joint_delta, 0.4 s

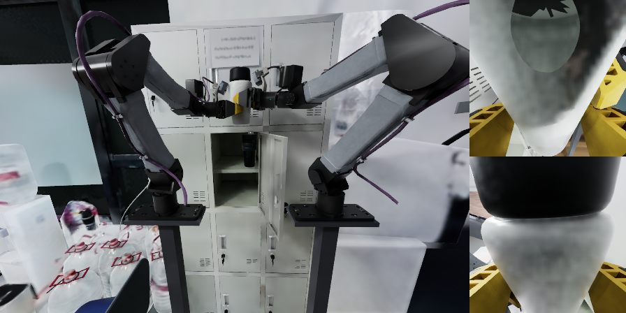R joints 26 55 39 22 -44 4, 229 11 346, 33 94 6, 94 -33 -1, 83. L joints -12 64 42 19 75 6, 231 16 313, 5 -100 -2, -100 -5 -3, 78. Camera -395 7 274, 97 5 -23, 5 -100 -3

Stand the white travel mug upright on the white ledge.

R502497503507516501489 L501504493510501490515
